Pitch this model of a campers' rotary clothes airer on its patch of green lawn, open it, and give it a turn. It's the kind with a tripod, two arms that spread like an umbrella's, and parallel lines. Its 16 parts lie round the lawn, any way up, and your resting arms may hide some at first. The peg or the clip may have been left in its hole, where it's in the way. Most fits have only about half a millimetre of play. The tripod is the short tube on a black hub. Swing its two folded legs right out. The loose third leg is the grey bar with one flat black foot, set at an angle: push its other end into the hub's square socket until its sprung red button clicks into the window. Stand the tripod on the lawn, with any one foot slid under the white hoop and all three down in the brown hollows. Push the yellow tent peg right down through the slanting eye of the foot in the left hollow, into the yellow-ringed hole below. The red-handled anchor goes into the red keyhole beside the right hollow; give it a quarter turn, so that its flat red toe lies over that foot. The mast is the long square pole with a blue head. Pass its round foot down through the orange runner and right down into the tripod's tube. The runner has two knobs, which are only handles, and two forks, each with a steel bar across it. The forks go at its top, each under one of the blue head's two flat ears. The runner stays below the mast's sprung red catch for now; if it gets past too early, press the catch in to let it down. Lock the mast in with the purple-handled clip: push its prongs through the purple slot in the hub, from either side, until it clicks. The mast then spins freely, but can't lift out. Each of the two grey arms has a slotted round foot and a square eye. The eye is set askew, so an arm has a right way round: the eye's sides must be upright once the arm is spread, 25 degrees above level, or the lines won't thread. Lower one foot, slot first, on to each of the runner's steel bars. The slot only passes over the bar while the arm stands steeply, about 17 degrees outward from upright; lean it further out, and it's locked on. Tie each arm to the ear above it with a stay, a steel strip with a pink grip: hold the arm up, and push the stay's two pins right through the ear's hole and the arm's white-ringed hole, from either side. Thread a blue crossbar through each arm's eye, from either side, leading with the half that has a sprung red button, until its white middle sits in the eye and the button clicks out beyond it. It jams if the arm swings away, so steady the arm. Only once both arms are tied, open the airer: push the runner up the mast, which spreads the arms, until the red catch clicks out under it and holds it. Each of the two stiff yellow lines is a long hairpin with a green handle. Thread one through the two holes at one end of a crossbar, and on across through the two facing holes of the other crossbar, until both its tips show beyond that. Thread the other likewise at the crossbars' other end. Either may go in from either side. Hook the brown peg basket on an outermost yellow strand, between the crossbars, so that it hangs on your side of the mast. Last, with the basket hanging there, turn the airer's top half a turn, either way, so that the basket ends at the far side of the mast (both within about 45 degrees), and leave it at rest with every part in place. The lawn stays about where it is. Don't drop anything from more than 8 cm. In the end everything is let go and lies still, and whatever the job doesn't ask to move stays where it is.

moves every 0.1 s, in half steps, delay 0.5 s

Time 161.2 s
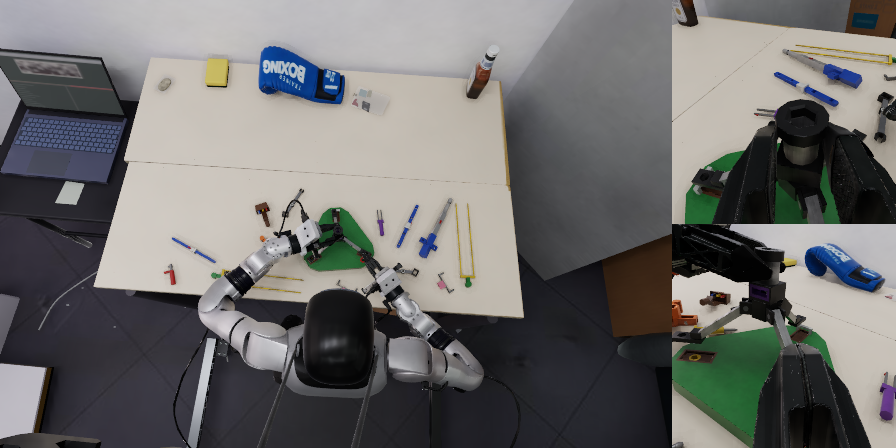C571 R522747310441502581580490559000e577732238 L508741323591521535535502406024e435726273

R506532494486504501500 L502510496
R506528494488502499500 L502506498
R506526494490502499500
R506524494490502499500
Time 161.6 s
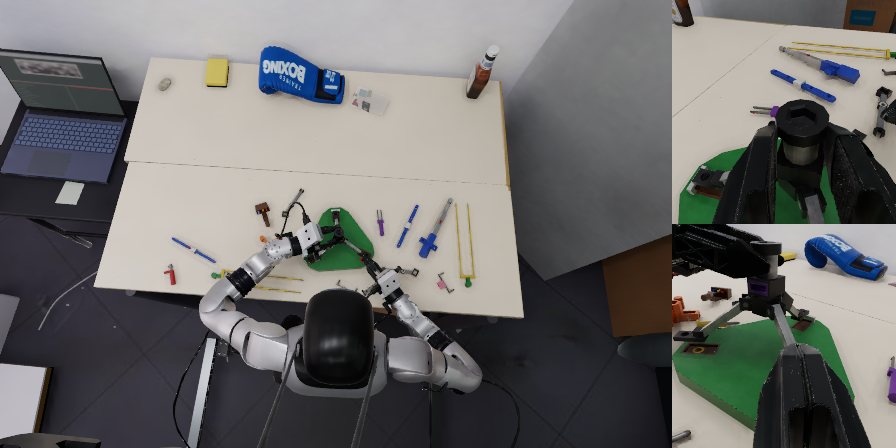C571 R523750309441503581581495559000e577733237 L509743323591521534534504406024e435727273

R504524494490502499500
R504524494490502497500
R504524494490502497500
R504524494490502497500
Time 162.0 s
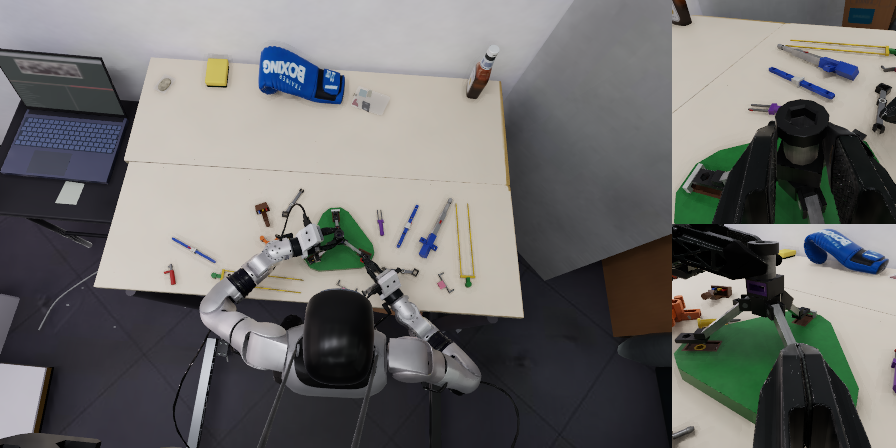C571 R523751309441504581581497559000e576733237 L509744322592521534534504406024e436727273

R503524492490500499500
R504522494490500499500
R504522494490502499500
R506524494490502497500
R506524494492502497500
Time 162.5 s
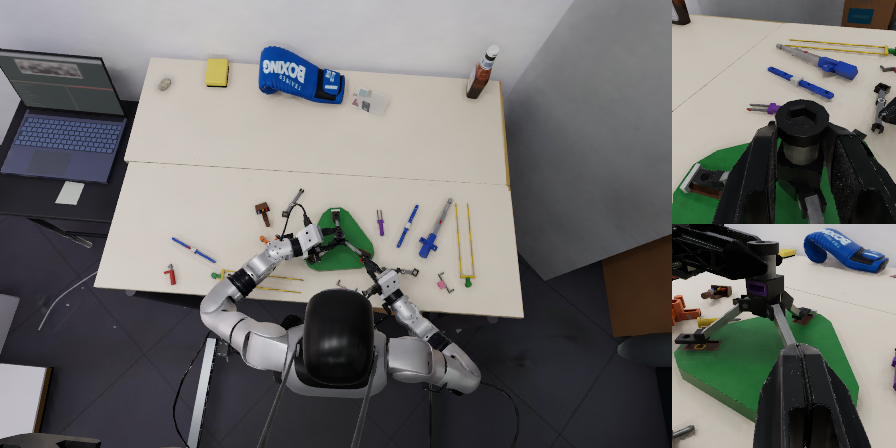C571 R523751309442504581581498559000e576734237 L509744322592521534534504406024e436727273

R504524494492502497500 L498506502
R504524494490502497500 L498512502
R504522494490502497500 L498514504
R504522494490502497500 L498514506
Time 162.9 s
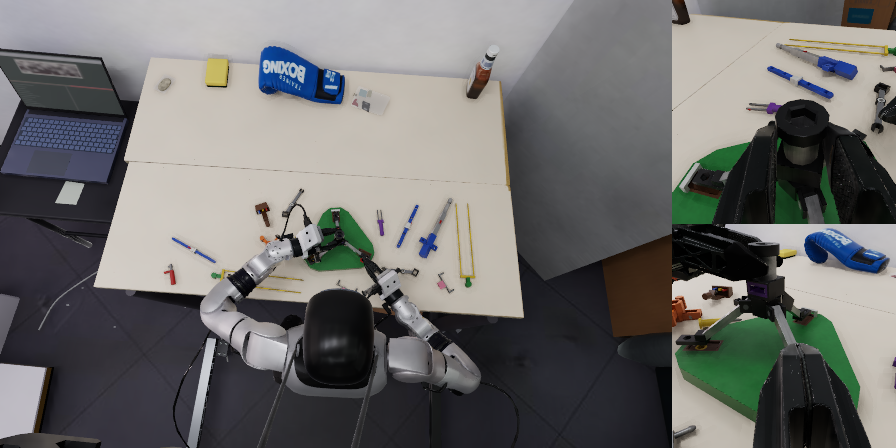C571 R523751309441504581581498559000e576734237 L509744322592522534534503406024e436728273

R504522494492500497500 L499508510
R504522494492500497500 L499504512
R506524494492500497500 L499504510
R506522494490502497500 L498506508
R506522494490502497500 L498506504
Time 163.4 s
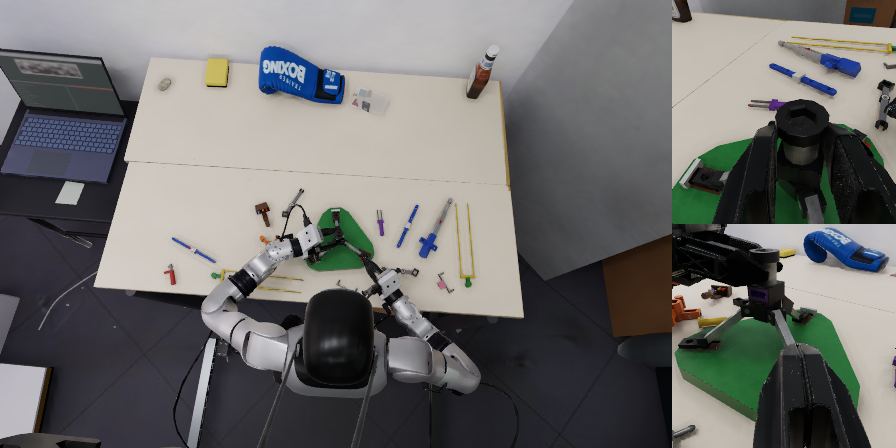C571 R523751309442504581581498558000e576734237 L509746323591521534535503406024e436728273

R504522494492502497500 L498504504
R504522494492502497500
R504522494492502497500
R506522494490502497500
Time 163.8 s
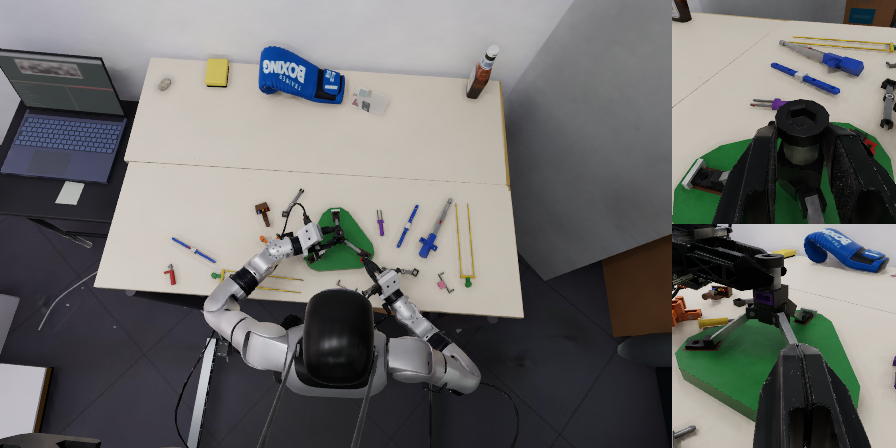C571 R523751309441504581581498559000e576734237 L509747324592520534534503406024e437729273

R504524494490500497500
R504522494490500497500
R504522494492502497500
R506522496492502497500
R504522496492502497500
R504522494492502497500
R504522494492502497500
R504522494492500497500
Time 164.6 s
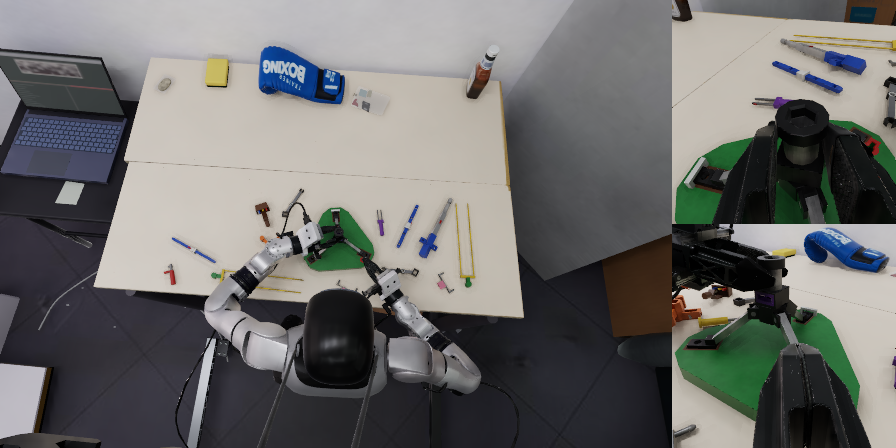C571 R523751309442504581581498558000e576734237 L509747325592521534534504406024e438729273

R504522494492500497500 L500500500500496500490
R504522494492502497500
R506522496490502497500
R504522494492502497500
R504522494490500497500
R504522494492500498500
R504522494492500498500
R504522496492502497500
R504522496492502497500
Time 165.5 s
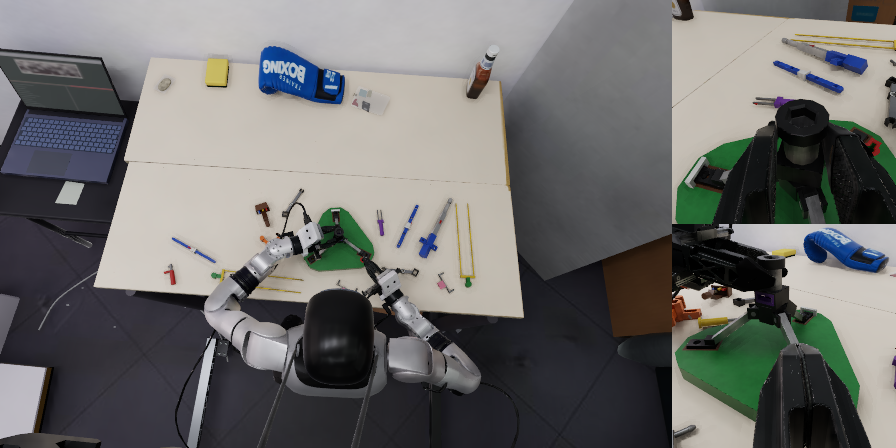C571 R523751309442504581581498559000e576734237 L509747325591521535535504406024e437729273

R504522494490502497500
R504520494492502497500
R504520494492502497500
R504522494492502497500
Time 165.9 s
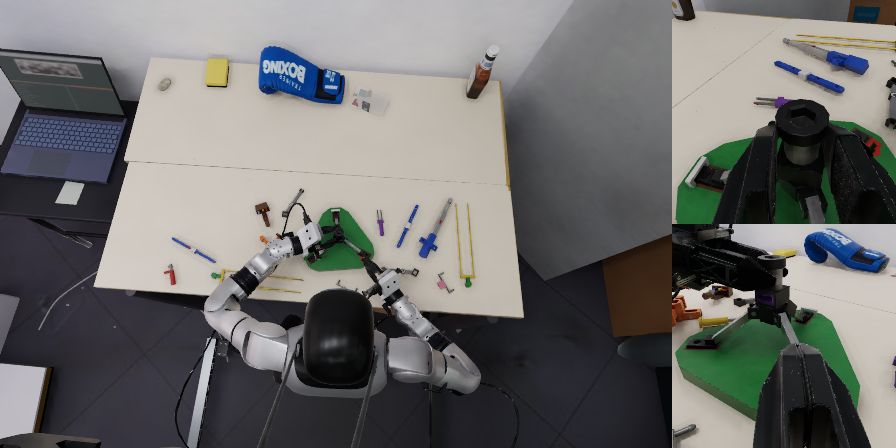C571 R523751308441503581581498559000e576734237 L509747325591521535535504407024e437729273

R504522494490500497500
R504522494492500497500
R504522494492500497500 L500500498502500500514
R504520496492502497500 L500500498502500500510
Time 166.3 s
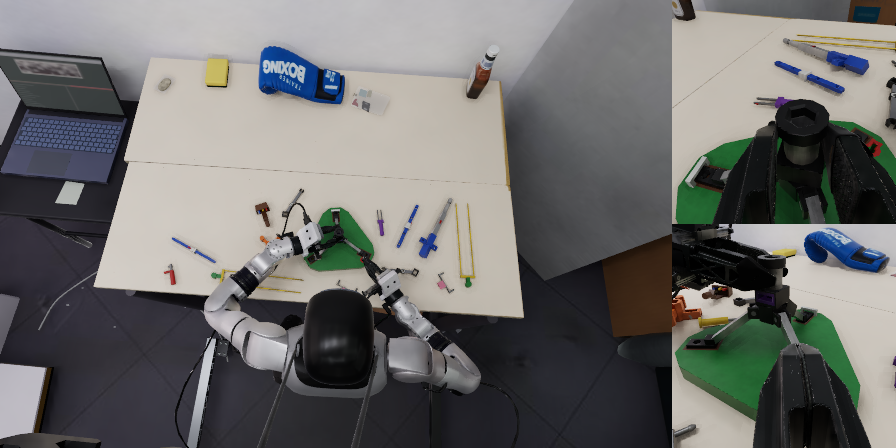C571 R523751309442504581581498559000e576734237 L509747325591521535536504407024e437729273

R504522496490502497500 L500500498502500500507
R504522496490502497500 L502496500
R504520494492502498500 L502496500
R504520494492502498500 L502494500
R504518494492500498500 L494492496
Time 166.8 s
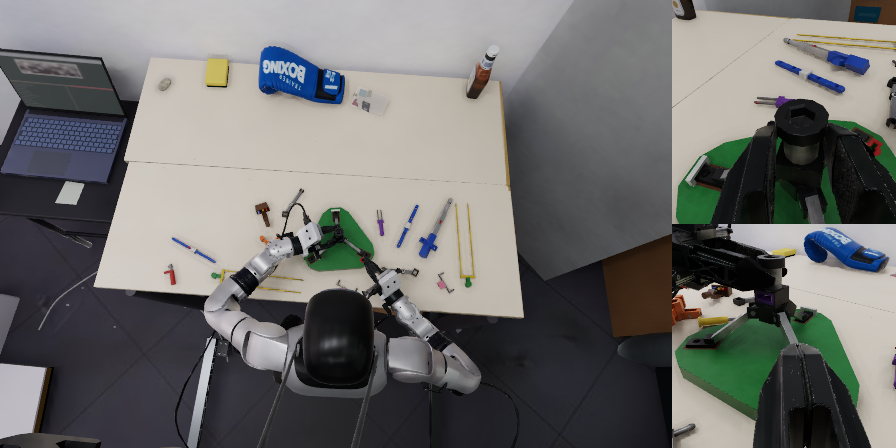C571 R523751308441504581581498559000e576734237 L508748325591522536536504407032e437729273

R504522496492502497500 L486492493
R504522496492502497500 L483490491
R504522496492502497500 L487486491
R504522494492502497500 L488486493
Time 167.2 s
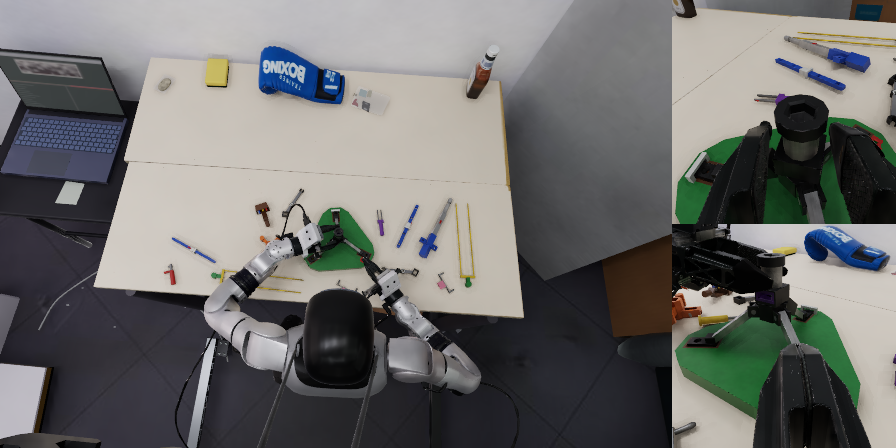C571 R523751308441504581581498559000e576734237 L508748325591522536536504407033e437729272

R504522496492502497500 L488486493
R504522496492500497500 L488488495
R504522494492500497500 L492488495
R506522494492502497500 L496490496
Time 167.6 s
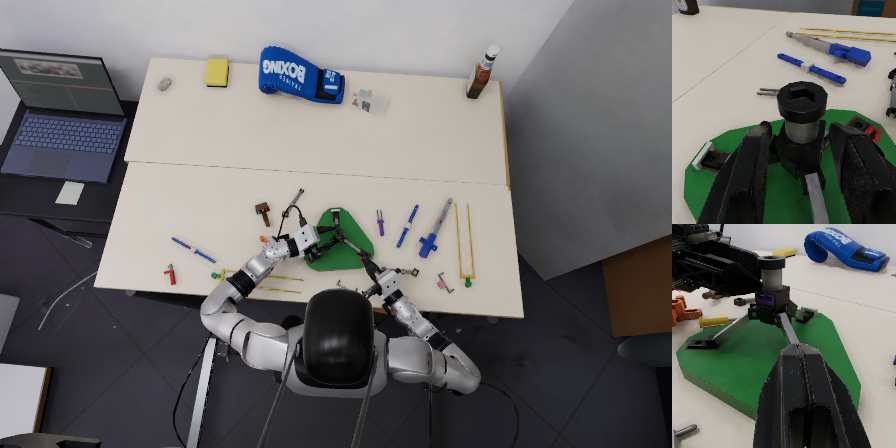C571 R523751308441504581581498559000e576734237 L505748324590523537537505407033e435728271

R506520496492502497500 L500492498
R504522496492502497500 L502492500
R504522494492500497500 L502494500
R504522494492500497500 L502494500
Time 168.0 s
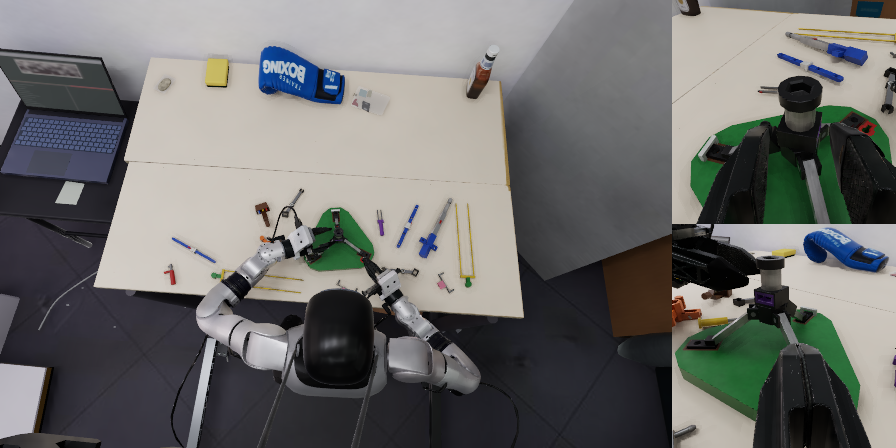C571 R523751309442504581581498558000e576734237 L502747323590523537537505407033e434727270

R504522496492500497500 L502494500
R506522496492502497500 L502494500
R506522496492502497500 L502494500
R506520496492502497500 L502494500
R504522494492502497500 L502496500
R504522494490502497500
R504522494492500497500
R504522494492500497500
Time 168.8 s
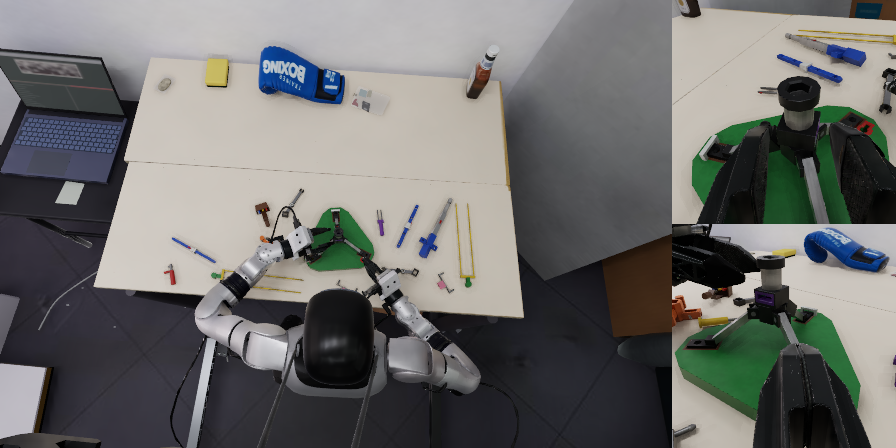C571 R523751309441504581581498559000e576734237 L502746322591522536536505407033e433727269

R504522494492502497500 L490486493512504505495
R506522496490502497500 L477474487525508512495
R504522494490502497500 L481468485535512518500
R504522494490500497500 L491468489539512518500
R504520494492500497500 L500470492539514520500
R504520494492502497500 L502470496541512519500
R504520496492502497500 L502474496541512521500
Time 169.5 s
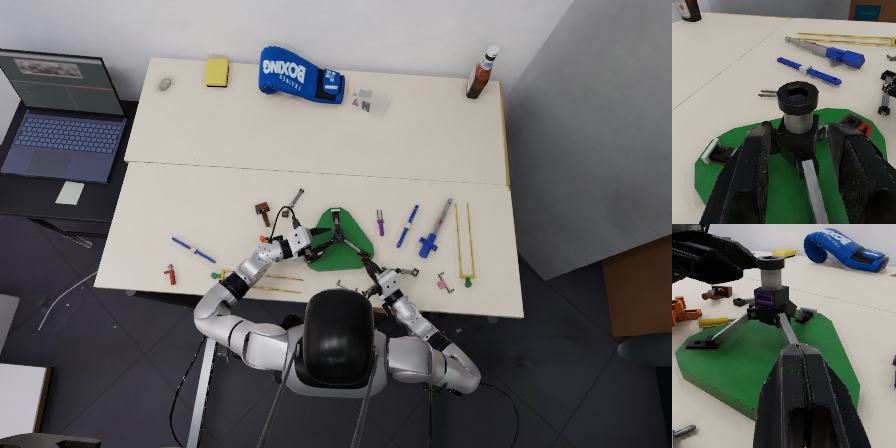C571 R523751309442503581581498559000e576734237 L500744322591522536535511407029e432725269

R504520496492502497500 L502478496541512521500
R504522494492502497500 L502482498541514521500
R504520494492502497500 L502488498539516522500
R504520494492500497500 L498494496538516524500
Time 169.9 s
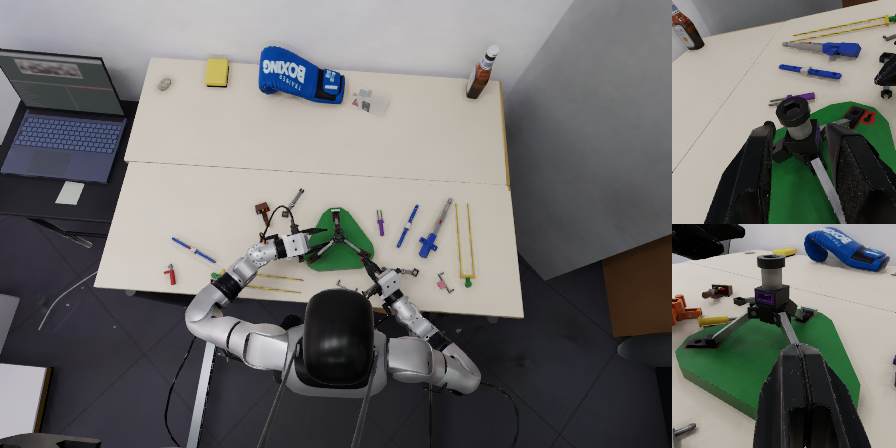C571 R523751308441504581581498559000e576734237 L500739320591524534524535410028e430721268

R504520494492500497500 L494500496538516526500
R504522494492500497500 L492504498538516526500
R504522496492502497500 L492506498536518526500
R504520496492502497500 L490510499536518526500
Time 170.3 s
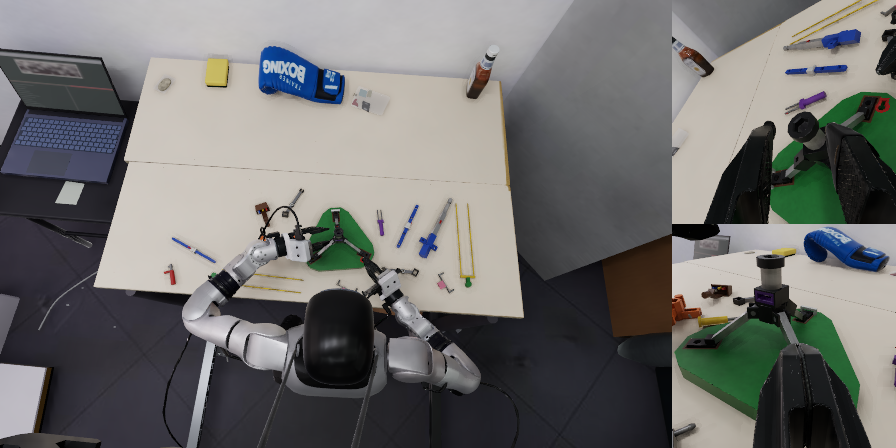C571 R523751309442504581581498558000e576734237 L501735319591526531511559420028e429719269

R506522496492502497500 L490514499534518526500
R504522494492500497500 L490518497534520528500
R504522494492500497500 L488518497534520528500
R506522496492502497500 L488522497532520528500
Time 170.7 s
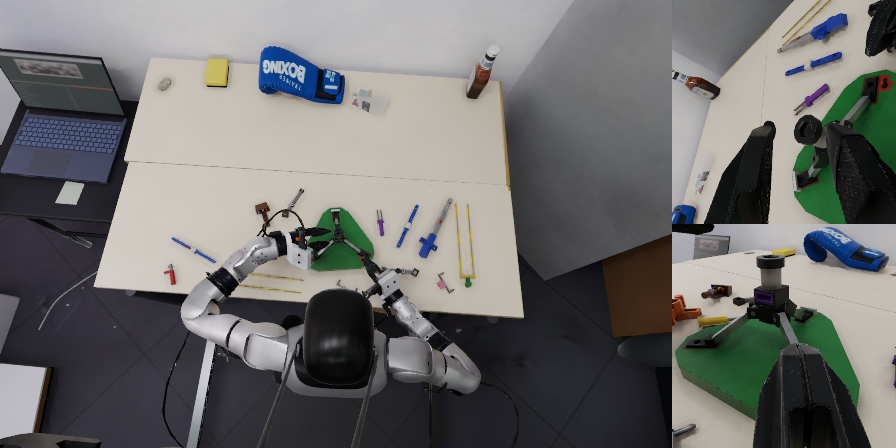C571 R523751308442504581581498559000e576734237 L501734317591532527493576435028e429717270

R506522496492502497500 L486526497530518528500
R506522496492502497500 L486526499530518528500
R504522496492502497500 L486526497530520528500
R504520496492502497500 L484526499530520530500
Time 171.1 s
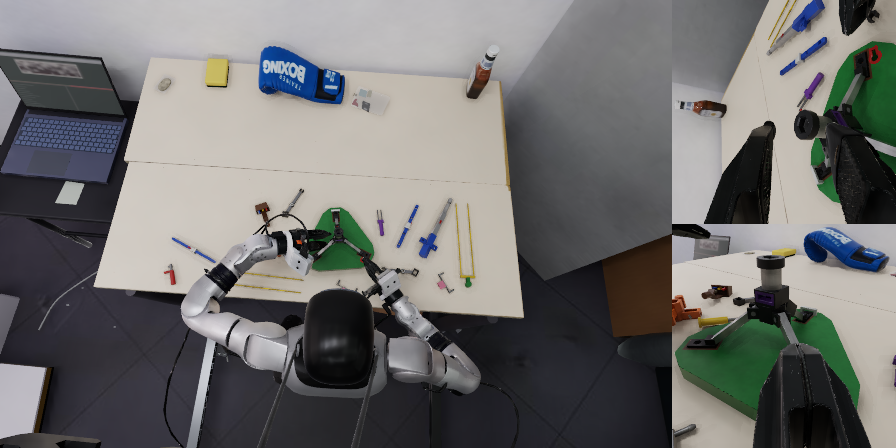C571 R523751308441504581581498559000e576734237 L500736316589540523473585455028e429716271

R504520496492502497500 L482526499530520530500
R504522494492500497500 L480526499530520530500
R504520494492500497500 L478524501528518530500
R504520494492502497500 L476522503528518530500
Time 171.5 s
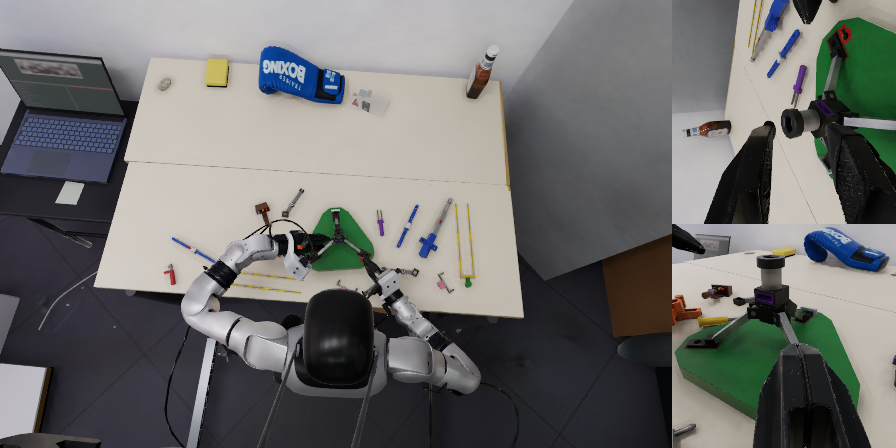C571 R523751308442504581581498559000e576734237 L498739315584550520455586477028e430715272

R506520496492502497500 L476522503528518530500
R504520496492502497500 L472522504528520532500
R504522494492500497500 L470520506528520532500
R504522494492500497500 L466520506528518532500
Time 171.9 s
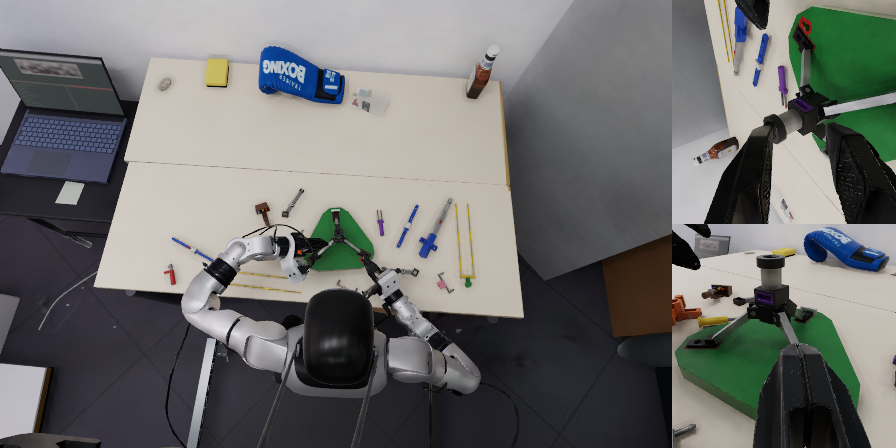C571 R523751308442504581581498559000e576734237 L496743314577561518438579500028e430713274

R504520494492502497500 L462520508526518534500
R506520496492502497500 L457518511526516536500
R504522496492502497500 L453518513524516537500e500498500
R504522494492502497500 L447520513522514537500e498498498
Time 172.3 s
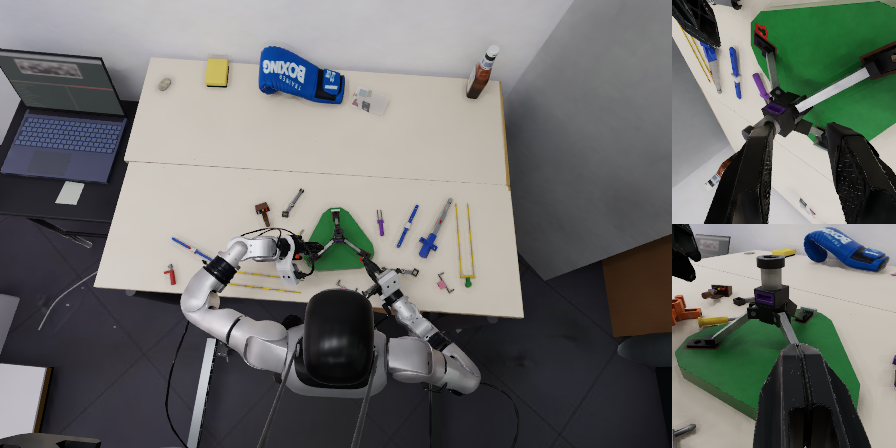C571 R523751308442504581581498559000e576734237 L492746314568571520427564521028e430712274

R504522494492500497500 L445520517522514539500
R504522494492500497500 L443522520522512539500
R504522494492500497500 L447522519520512537500
R506522496492502497500 L459516517516508527500
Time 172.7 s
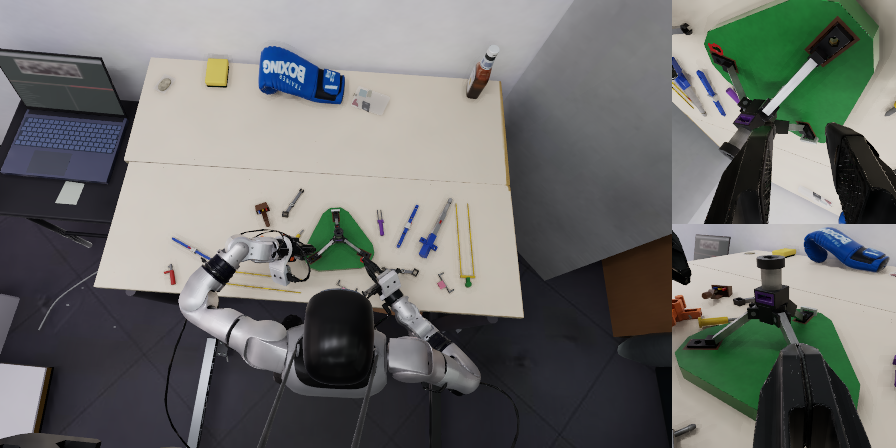C571 R523751308442504581581498559000e576734237 L485749314555580524419543539028e430710274

R506522496490502497500 L471520514509504519500
R506522496490502497500 L479520515507502516500
R504522496492502497500 L483524513507502514500
R504520496492502497500 L483522511505500512500
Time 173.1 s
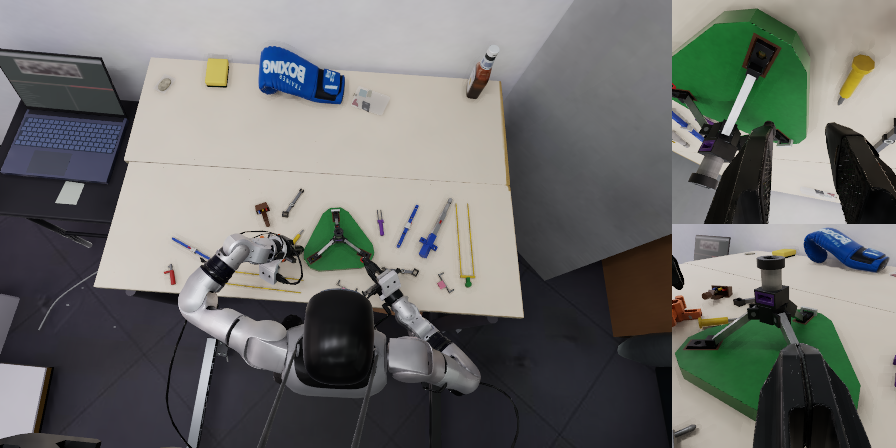C571 R523751308441504581581498559000e576734237 L477753317539587531417519552028e429710274

R504520494492502497500 L485518511505500510500
R504520494492502497500 L489518511504500508500
R504520494492500497500 L489518511504500508500
R504522494492500497500 L489518511502500508500
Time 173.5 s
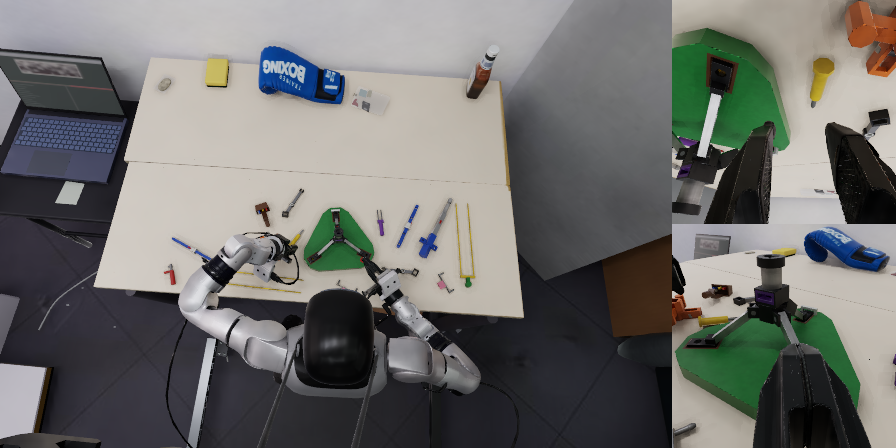C571 R523751308441504581581498559000e576734237 L474756319532588534417508556028e430711274

R504522494492500497500 L491512509
R506520496492502497500 L492508504
R506520496492502497500 L490504505
R506522496492502497500 L492504502
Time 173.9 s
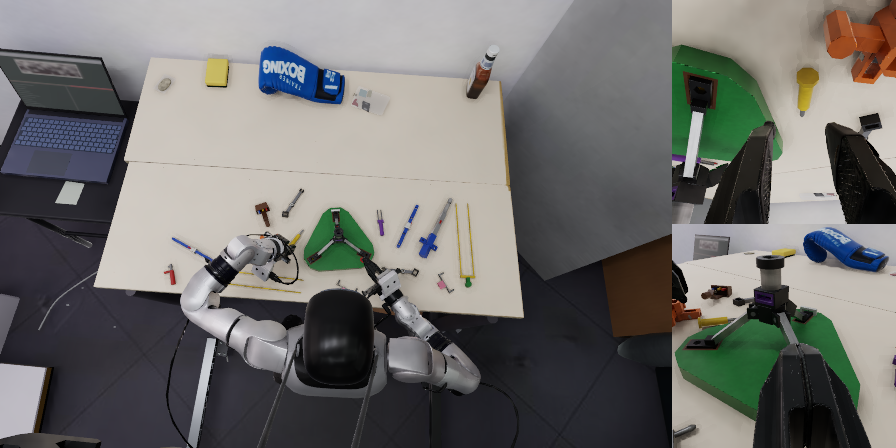C571 R523751309442504581581498558000e576734237 L472758320528589536418502557028e430712275

R504522496492502497500 L492504502
R504522496492502497500 L492504504
R504522494492502497500 L492504504
R504522494492500497500 L492504502
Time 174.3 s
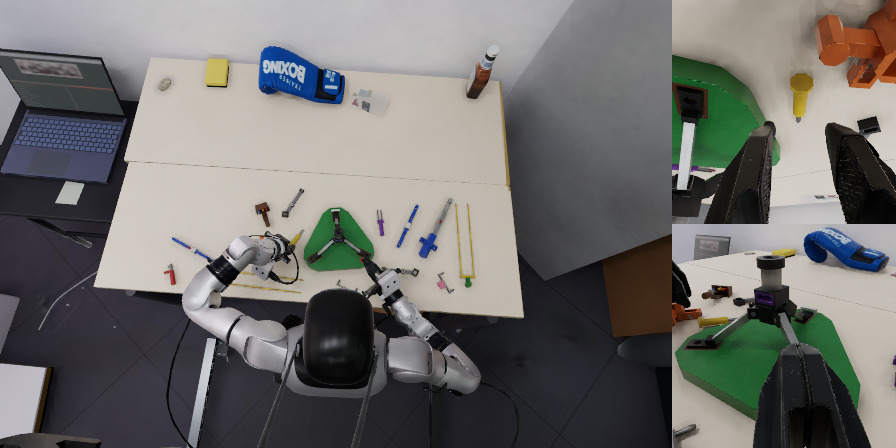C571 R523751308442504581581498559000e576734237 L472759320527589537419501558028e430712275

R504522494492500497500 L494504502
R504522494492500497500 L494504502
R506522496492502497500 L492504502
R506522496492502497500 L494504502
R506522496492502497500 L494502502
R506522496490502497500 L501530514
R506520496492502497500 L507552522
R504522496492502497500 L501548524
R504520494492500497500 L495538520500494504500
R504520494492500497500 L497534516
R504520496492502497500 L497524512500496502472
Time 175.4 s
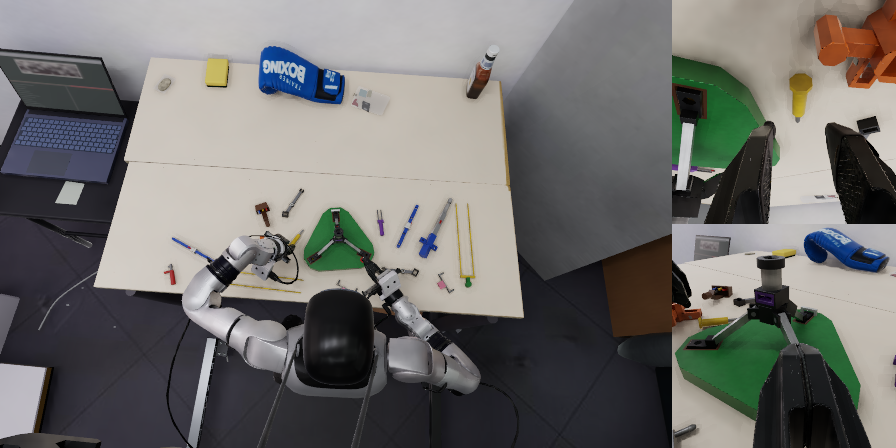C571 R523751308442503581581498559000e576734237 L473760320527589536419501559028e431714276

R504520496492502497500 L493512508502498502472
R504520496492502497500 L492506504500498502486
R504520494492502497500 L492506502500498502490
R504520494492500497500 L492506502500498502490
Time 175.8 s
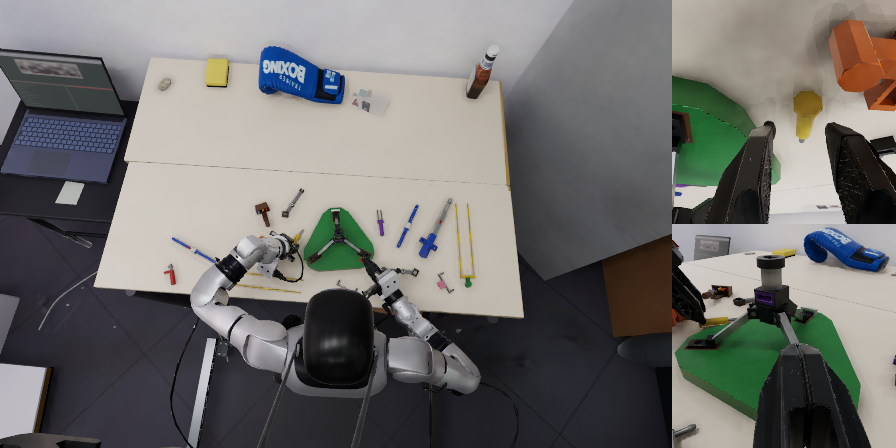C571 R523751308441504581581498559000e576734237 L475768323527589536418501558028e433717277

R504520494492500497500 L492506502500498502490
R504520494492500497500 L492490502
R504520496492502497500 L492474502
R504520496492502497500 L494460500
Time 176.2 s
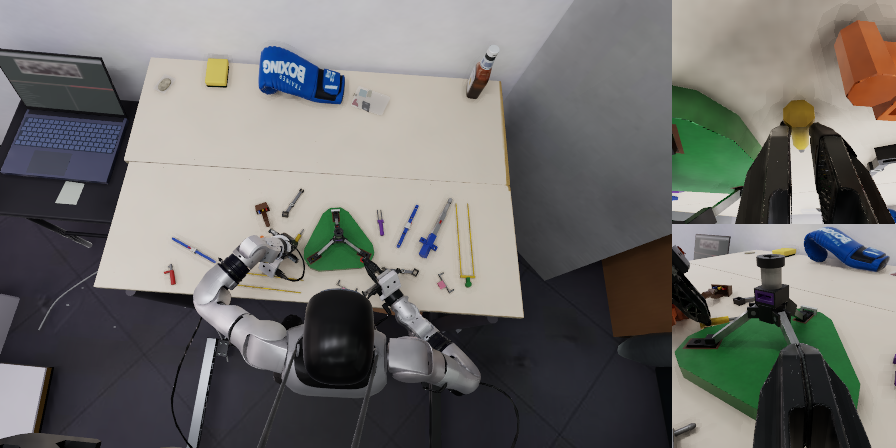C571 R523751309442504581581498558000e576734237 L475769324527589537418501558011e434718278

R504520496492502497500 L498454502
R504520494492500497500 L498472500
R504520494492500497500 L500488500
R504518496492500498500
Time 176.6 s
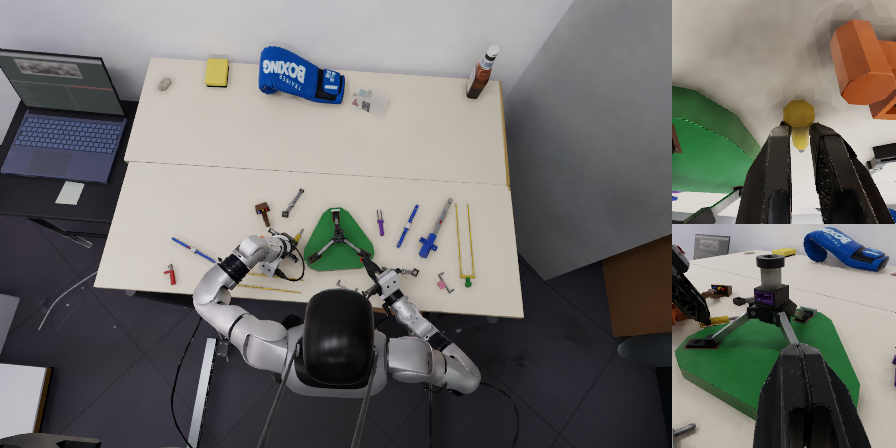C571 R523751308442504581581498559000e576734237 L474767324526589537418500558011e434717278

R504516496494502498500 L496498502
R504516496494502498500 L496498504
R504516496494502498500 L496498504
R502516496494500498500 L496498504
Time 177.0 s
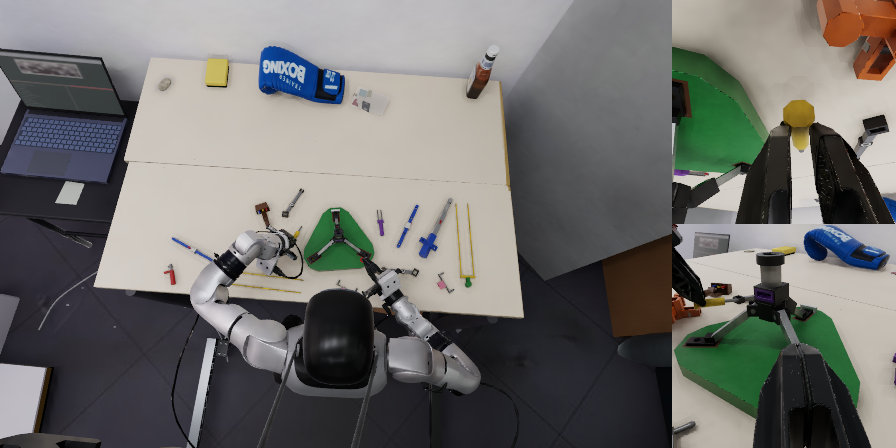C571 R523752308442505581581498559000e576734237 L474762324526589536418500558011e433715279

R502516496494500498500 L496498504
R504516496494502498500 L496500504
R504514496494502498500 L496500504
R504514496494502498500 L496500504
R502514496494500498500 L496498504
R502514496494500498500 L494498506
R502514496494500498500 L505480488489492491491
R502514496494502498500 L516460471479488481491
R504514496494502498500 L525458454468486472491
R502512496 L529470450464486470491
R502510496 L531480450462484468491
R502510496 L531484450462484468491
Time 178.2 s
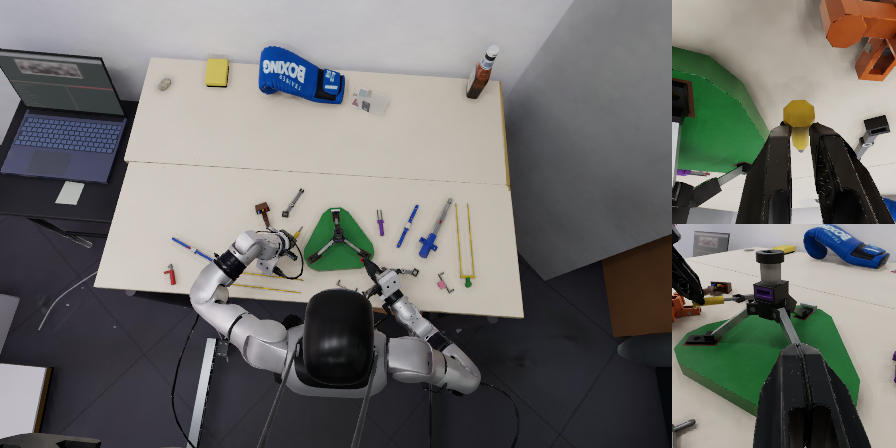C571 R523752308442505581581498558000e576734236 L474761324527590536418502557011e433714279

R502510496 L529486454464482468491
R502510498 L527488456464480468491
R502510498 L526488462464480470491
R502508498 L524486468462478470491
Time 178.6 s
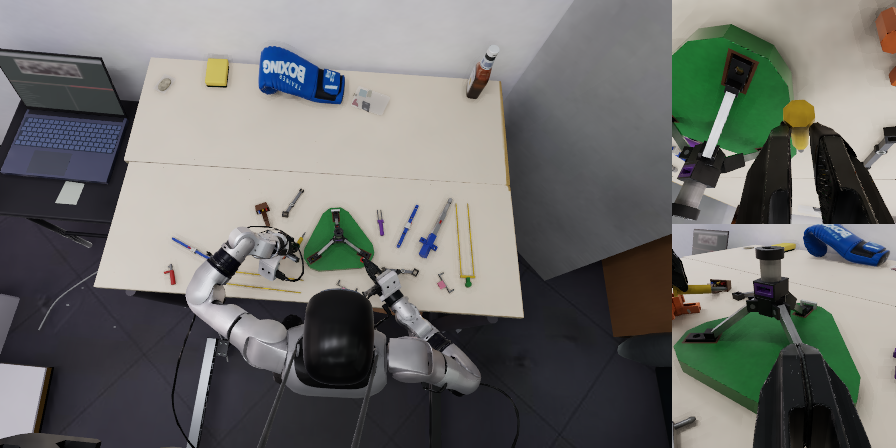C571 R523753308442506581581499558000e576734236 L479755315538590521416525548011e432711278

R502508498 L520486473462478470491
R502508498 L516488475462476470491
R502508498 L517486479464476470491
R502508498 L517482483464474470491
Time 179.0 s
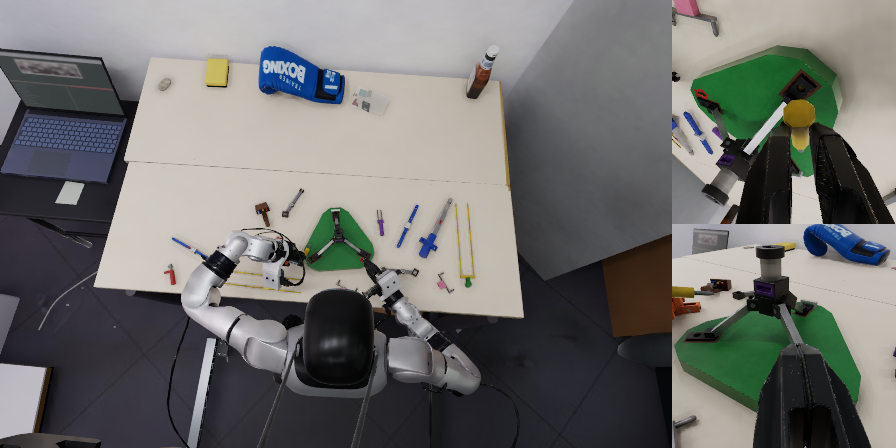C571 R523753308442506581581499558000e576734236 L483752308552585507418548532011e430710276

R502506498 L515482485464474472491
R502504500 L513482487462474472491
L511482489464474472491
L510482493464472472491
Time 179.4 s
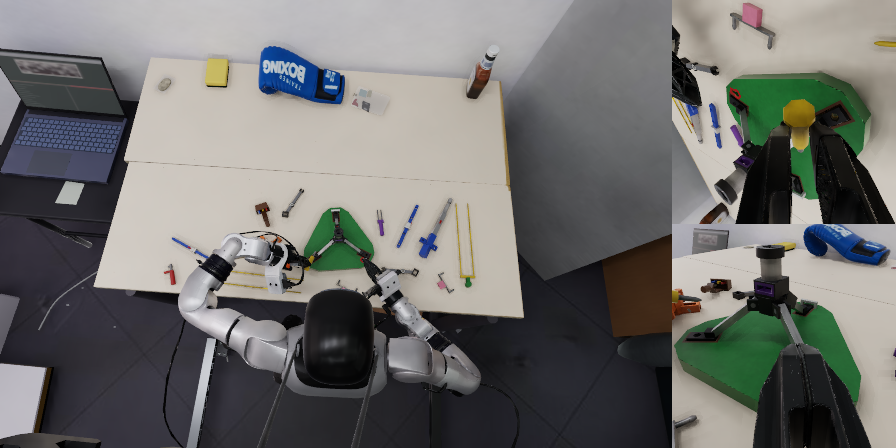C571 R523753308442506581581499558000e576734236 L487750302565576497425565511011e429710274

L508482496464472474491
L510482495464474472491
L508484498464474472491
L506484498464472474491
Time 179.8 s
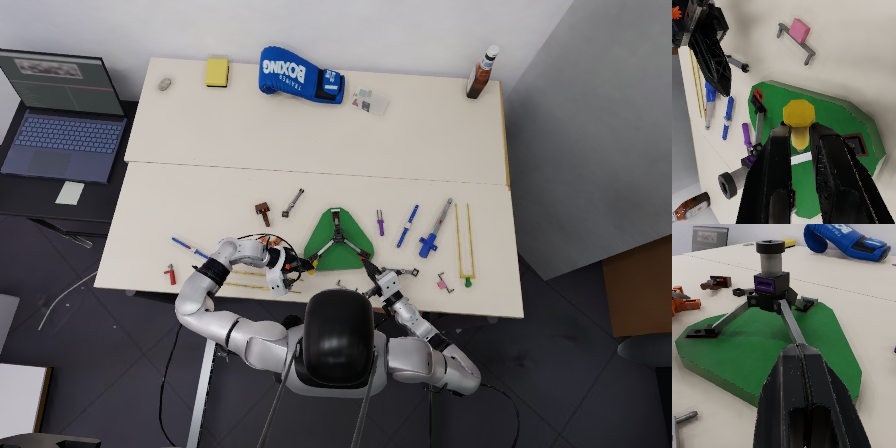C571 R523754308442507581581499558000e576733236 L489747300577563493436576486011e428710271

L502486502464470474491
L502486502464472474491
L500488504464472474491
L498490504464472474491
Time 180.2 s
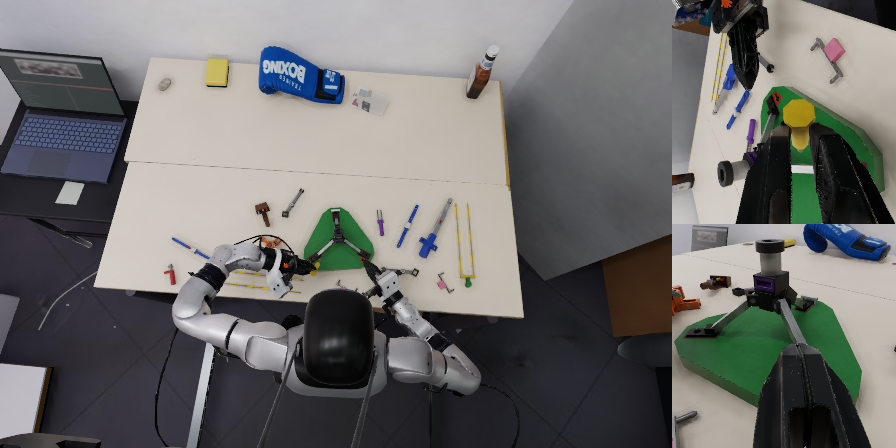C571 R523754308442507581581499558000e576733236 L491744298587549493452579462010e427710268

L494494506464472476491
L493496508464472476491
L487502511464470476491
L485506513464470476491
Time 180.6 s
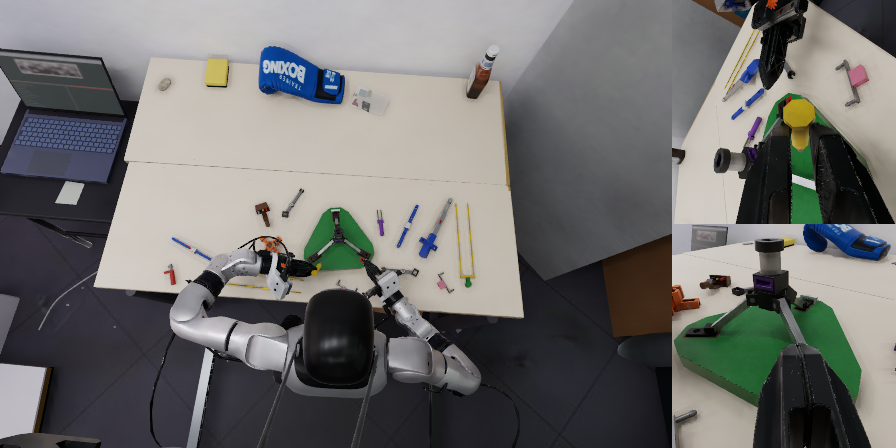C571 R523754308442507581581499558000e576733236 L491742298593535499471575440010e426710266

L479510517465470478491
L475514520465470478491
L471520522465468478491
L469524524465468478491
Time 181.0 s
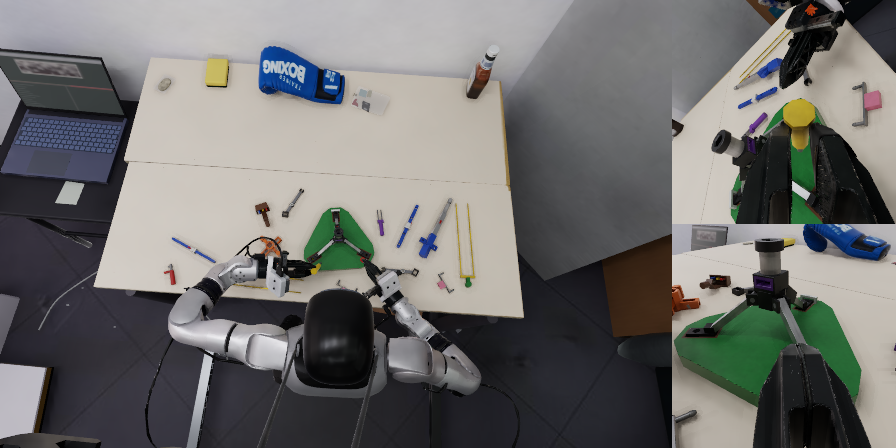C571 R523754308442507581581499558000e576733236 L491741298597522508492563423010e425711263

L471528524469470482491
L473532522471476484491
L479530517477480489491
L483528513482484493491
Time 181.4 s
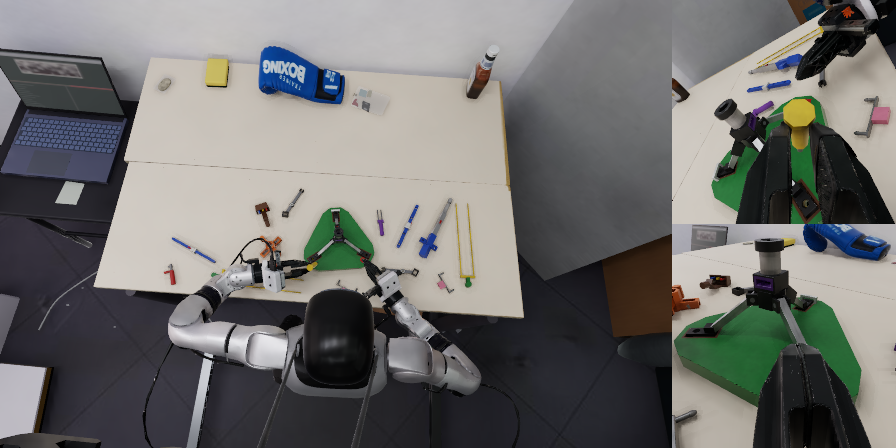C571 R523754308442508581581499558000e576733236 L487743301597513521513546412010e425713261

L489526509486490495491
L490526507488492497491
L492526506490492499491
L492524506490492499491
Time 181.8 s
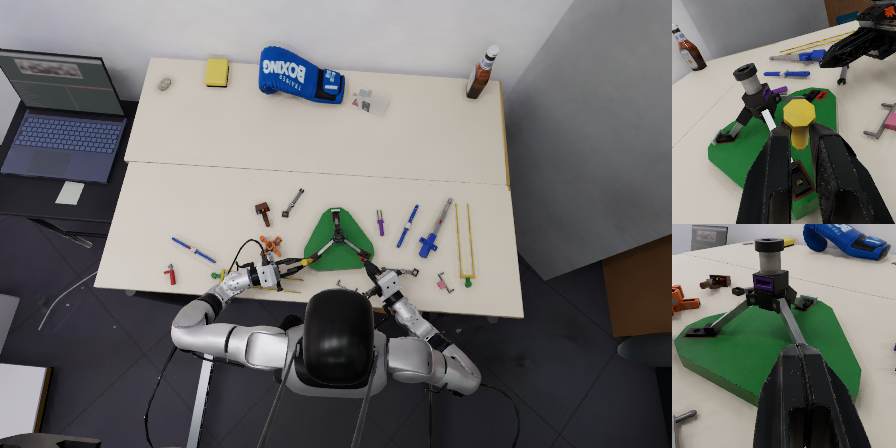C571 R523754308442507581581499558000e576733236 L484747305594507534531529409010e425717260

L492526506488492497491
L492522502490494499491
L494518498494496500491
L494514496
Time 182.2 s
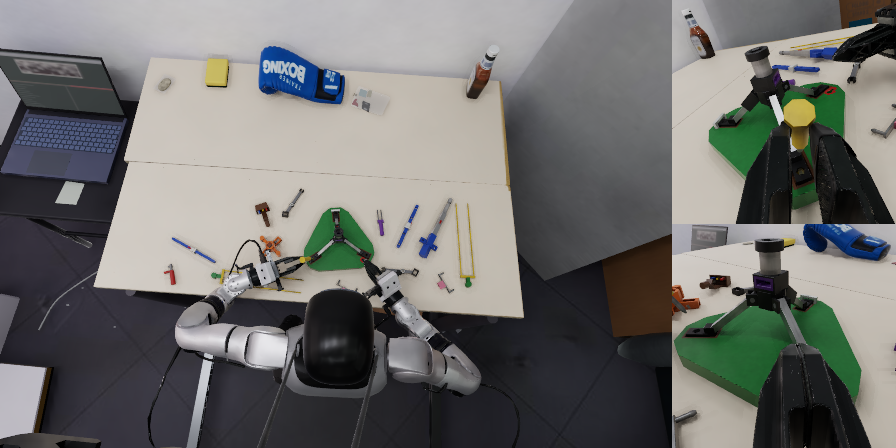C571 R523754308442507581581499558000e576733236 L483749307592505538536523410010e426720260

L496512496
L496510496
L496510494
L496510494
